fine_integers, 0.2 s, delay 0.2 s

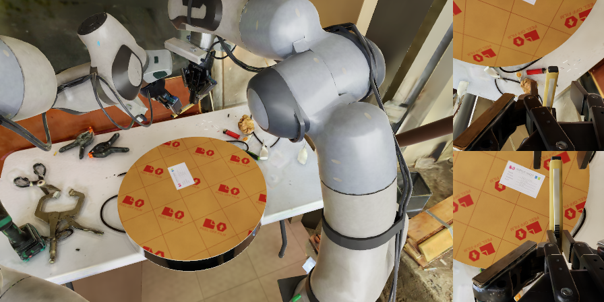R 575 -39 294, -22 26 -94, 77 64 0, 14. L 519 28 312, 28 -36 -89, 77 63 -1, 42. Camera -187 -10 865, 67 -12 -73, -17 -99 0
57516,-3922,29447,-11948,-25456,-2085,1388,51890,2842,31244,11565,24437,-2884,4217

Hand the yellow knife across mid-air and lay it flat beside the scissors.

57544,-3909,29425,-11940,-25459,-2084,14,52834,1756,29876,11416,24289,-2902,4166
